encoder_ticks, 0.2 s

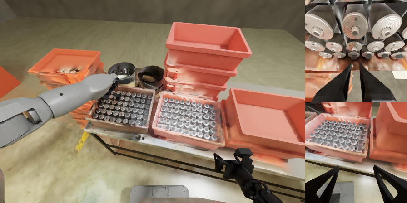R joints 57 -29 -5 146 -34 -29 -26, 282 -276 166, 80 -3 -60, -3 -100 1, 89. L joints 68 47 -91 -76 -40 28 85, 667 404 119, 9 55 -83, -99 16 1, 22. Torso joints -275. Base. Camera 159 60 743, 60 0 -80, 0 -100 0
2702,1721,1992,3704,1663,1712,1755,89,2825,2584,1016,1187,1591,2367,3010,22,-275,0,0,2048

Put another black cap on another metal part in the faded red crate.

2702,1721,1992,3704,1663,1712,1755,89,2847,2600,1039,1132,1614,2363,3035,21,-275,0,0,2048
